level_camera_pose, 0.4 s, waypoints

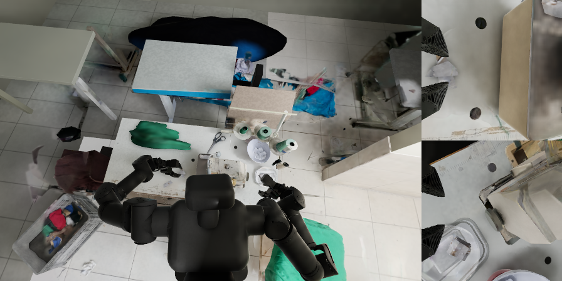R 314 1314 162, -27 94 22, 63 0 78, 42. L -217 1405 286, 50 87 -3, -5 0 -100, 38. Camera 1451, -1 94 34, 100 1 0
R578829290473594522563500578042 L446851322550587497495500400038

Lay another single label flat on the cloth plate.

R578829290473594522562500578043 L445859321550586496493500400040
